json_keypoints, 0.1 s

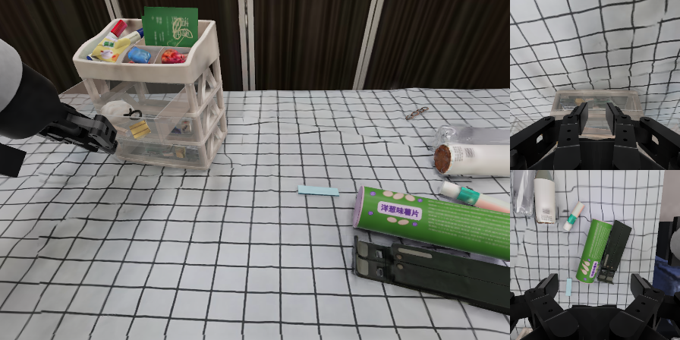R 332 -252 315, -1 0 -100, -100 1 1, 85. L 403 264 145, 54 -12 -83, 22 98 0, 26. Camera 78 27 378, 74 2 -67, 0 -100 -3
{"right": {"points": [333.0, -251.9, 435.1, 384.7, -252.2, 314.8, 279.8, -250.8, 315.5]}, "left": {"points": [338.4, 277.8, 245.1, 408.2, 286.1, 145.2, 398.3, 241.5, 145.1]}}

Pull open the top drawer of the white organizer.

{"left": {"points": [323.2, 281.6, 241.1, 392.2, 299.5, 139.2, 378.1, 235.6, 139.4]}}
